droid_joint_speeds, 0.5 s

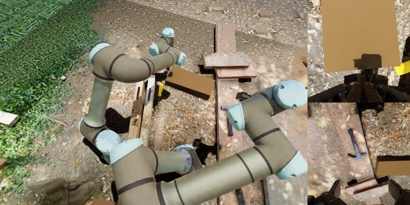R joints 45 -127 110 -95 -70 -41, 376 -303 431, 49 1 -87, -2 100 0, 87. L joints 77 -57 82 -117 -94 -98, 698 204 92, -1 -8 -100, -100 9 0, 0. Camera -155 -88 1074, 47 23 -85, 43 -90 0

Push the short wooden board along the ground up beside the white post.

[0.00, 0.00, 0.00, 0.00, 0.00, 0.00, 0.00, -0.06, 0.19, -0.36, 0.26, 0.14, 0.80, 1.00]
